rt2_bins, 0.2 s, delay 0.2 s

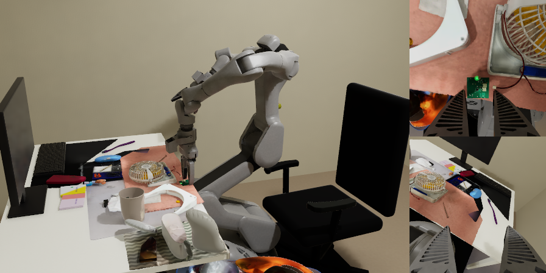R 369 -263 227, 78 2 -63, 31 -88 36, 118. L 470 182 19, -1 -1 -100, 11 -99 0, 58. Camera 962 1748 820, -32 -88 -34, -94 34 0

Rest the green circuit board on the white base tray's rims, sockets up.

0 128 128 128 128 128 128 3 128 128 128 128 128 128 174
